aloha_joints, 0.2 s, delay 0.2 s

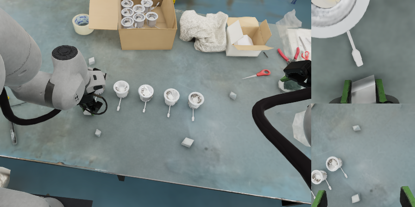R joints -3 -64 -6 -161 -4 126 35, 344 -362 392, 47 -2 -88, -56 -78 -28, 86. L joints -4 11 -3 -153 0 164 13, 408 252 21, -1 -1 -100, -30 -95 1, 28. Camera 4 0 848, 49 -1 -87, 9 -99 7
[-0.074, 0.194, -0.047, -2.672, -0.007, 2.862, 0.227, 0.33, -0.060, -1.113, -0.113, -2.809, -0.070, 2.195, 0.605, 1.00]

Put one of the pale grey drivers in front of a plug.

[-0.100, 0.217, -0.028, -2.653, 0.022, 2.866, 0.176, 0.00, -0.060, -1.113, -0.113, -2.809, -0.070, 2.195, 0.605, 1.00]
